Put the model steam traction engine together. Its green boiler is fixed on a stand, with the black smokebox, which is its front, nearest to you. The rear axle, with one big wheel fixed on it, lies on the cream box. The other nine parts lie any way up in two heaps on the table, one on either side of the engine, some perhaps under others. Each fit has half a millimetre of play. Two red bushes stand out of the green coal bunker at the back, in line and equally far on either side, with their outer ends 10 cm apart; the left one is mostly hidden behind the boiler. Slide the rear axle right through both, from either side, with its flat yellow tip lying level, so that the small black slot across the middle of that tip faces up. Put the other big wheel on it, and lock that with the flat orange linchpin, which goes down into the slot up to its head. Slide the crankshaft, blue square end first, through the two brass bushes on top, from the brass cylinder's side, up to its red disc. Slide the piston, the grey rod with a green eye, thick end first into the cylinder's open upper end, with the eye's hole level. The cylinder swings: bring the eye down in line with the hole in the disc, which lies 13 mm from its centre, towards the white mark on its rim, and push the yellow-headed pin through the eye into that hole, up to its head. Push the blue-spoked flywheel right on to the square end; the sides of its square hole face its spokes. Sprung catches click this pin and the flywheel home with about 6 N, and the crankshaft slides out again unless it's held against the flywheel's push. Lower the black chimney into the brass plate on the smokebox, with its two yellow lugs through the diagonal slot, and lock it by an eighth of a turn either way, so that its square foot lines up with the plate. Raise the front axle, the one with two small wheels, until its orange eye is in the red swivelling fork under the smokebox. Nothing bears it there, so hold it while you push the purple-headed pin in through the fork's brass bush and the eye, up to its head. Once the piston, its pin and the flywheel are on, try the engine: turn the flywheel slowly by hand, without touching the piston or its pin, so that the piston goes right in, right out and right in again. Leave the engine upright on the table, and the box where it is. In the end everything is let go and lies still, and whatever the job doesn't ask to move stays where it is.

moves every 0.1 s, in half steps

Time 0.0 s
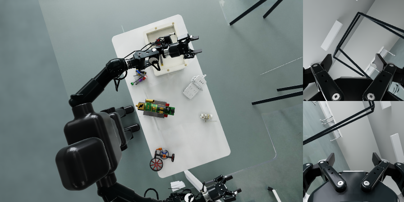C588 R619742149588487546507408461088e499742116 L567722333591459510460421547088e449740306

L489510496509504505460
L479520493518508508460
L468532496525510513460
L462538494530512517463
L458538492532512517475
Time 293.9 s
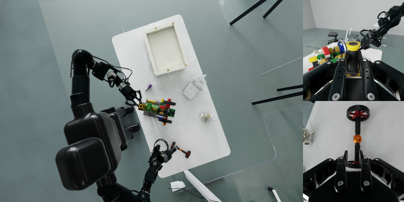C588 R547839174562576520457554427030e485760111 L484791252569505428573500569021e403742320

L502508501e487516494
L500500500
L500500500
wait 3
L500502500
L499504502
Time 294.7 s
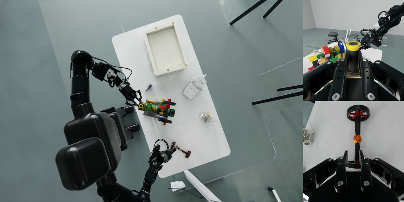C588 R547839174562576520457554427030e485760111 L484791252569505428572500569021e401744319

L499504502
hold
hold
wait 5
L500506500
L502510501
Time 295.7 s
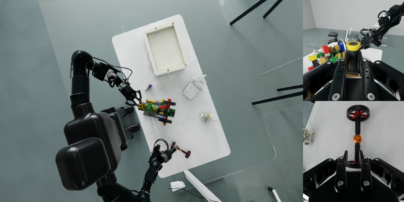C588 R547839174562576520457554427030e485760111 L484792252569505428572500569021e401744319

L500510500
L500510500
L500500500
L500500500500500500490
hold
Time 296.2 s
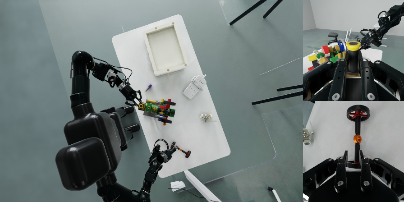C588 R547839174562576520457554427030e485760111 L484792252569504428572500569021e401745319

hold
hold
hold
L500500500500492500490
L500500500500486500490
L500502500499480502490
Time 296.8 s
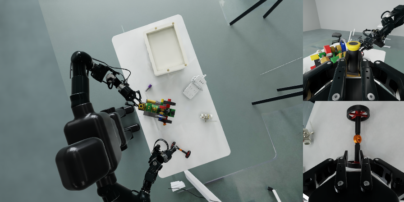C588 R547839174562576520457554427030e485760111 L485792252574504433567500574021e399746318

L501502503500476500490
L501500503500472500490
L501502503499470502490
L501502503497466501490
L501502503497466501490e459538471
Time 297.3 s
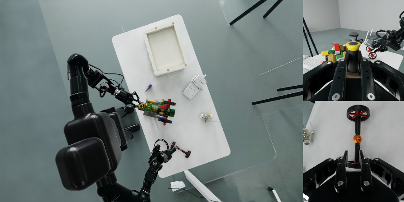C588 R547839174562576520457554427030e485760111 L485792252589503454546499589021e392750315

L501502503497466501490
L499502502497464501490
L499502502497466501490
L499502502497468501490
L499502502497470501490e449548432
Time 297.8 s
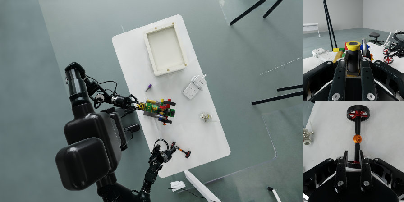C588 R547839174562576520457554427030e485760111 L486792253598503480521499598021e385761306

L499502502497472501490e445544425
L499502502497476501490
L499502502497480501490
L500502500497490501490e479514461
Le482504477
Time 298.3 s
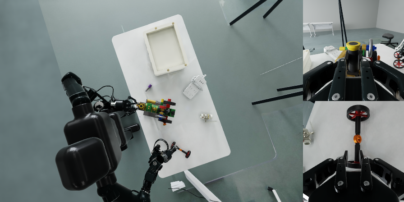C588 R547839174562576520457554427030e485760111 L486792253600503497503500600021e376768292

hold
hold
hold
R505500497491504501500
R510502495484508503500
R515498501483506501500
